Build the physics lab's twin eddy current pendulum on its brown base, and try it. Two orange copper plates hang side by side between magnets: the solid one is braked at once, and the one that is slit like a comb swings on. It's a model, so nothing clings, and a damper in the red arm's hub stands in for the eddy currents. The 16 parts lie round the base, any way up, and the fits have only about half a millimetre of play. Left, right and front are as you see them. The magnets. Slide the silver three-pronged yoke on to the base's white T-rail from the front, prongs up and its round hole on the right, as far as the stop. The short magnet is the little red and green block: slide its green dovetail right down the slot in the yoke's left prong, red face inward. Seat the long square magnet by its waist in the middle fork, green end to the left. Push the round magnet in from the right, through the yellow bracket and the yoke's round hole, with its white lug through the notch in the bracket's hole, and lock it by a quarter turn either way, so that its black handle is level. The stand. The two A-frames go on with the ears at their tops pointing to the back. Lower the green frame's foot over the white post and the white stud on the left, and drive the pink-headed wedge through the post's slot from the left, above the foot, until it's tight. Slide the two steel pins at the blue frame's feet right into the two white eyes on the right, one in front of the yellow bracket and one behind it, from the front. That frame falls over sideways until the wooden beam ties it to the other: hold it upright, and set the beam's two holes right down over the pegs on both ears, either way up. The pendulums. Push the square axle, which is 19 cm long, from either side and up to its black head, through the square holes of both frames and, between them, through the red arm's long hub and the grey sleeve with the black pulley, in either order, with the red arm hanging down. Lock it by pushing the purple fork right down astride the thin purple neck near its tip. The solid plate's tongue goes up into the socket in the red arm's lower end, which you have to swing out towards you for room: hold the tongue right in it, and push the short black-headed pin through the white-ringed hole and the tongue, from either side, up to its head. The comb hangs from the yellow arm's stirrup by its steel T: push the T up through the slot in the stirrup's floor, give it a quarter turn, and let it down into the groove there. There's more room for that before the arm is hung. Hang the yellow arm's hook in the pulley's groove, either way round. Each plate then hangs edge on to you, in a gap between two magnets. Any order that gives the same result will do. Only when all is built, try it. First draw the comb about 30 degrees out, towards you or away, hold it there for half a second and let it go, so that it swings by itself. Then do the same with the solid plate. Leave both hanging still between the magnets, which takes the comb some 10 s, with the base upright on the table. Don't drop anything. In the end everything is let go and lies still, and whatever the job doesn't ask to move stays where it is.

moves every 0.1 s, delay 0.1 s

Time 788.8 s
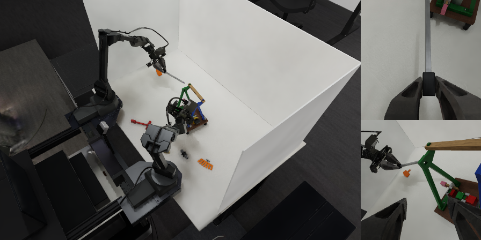C554 R501753456503530595581555480054 L477774539552571453433499426015

L513459469501524500490
L513464473500519499490
L511478480500511499490
L511488483500506500490
